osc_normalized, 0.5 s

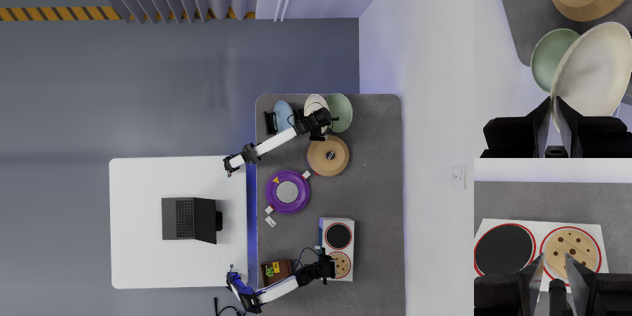R 487 -175 185, 74 1 -68, 2 -100 0, 26. L 455 512 265, 60 21 -77, -80 9 -59, 7. Camera 63 333 2005, -1 0 -100, 100 -2 -1

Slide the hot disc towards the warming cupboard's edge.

[0.259, 0.271, -0.033, 0.001, -0.005, 0.040, 0.43, 0.000, 0.000, 0.000, 0.000, 0.000, 0.000, 1.00]
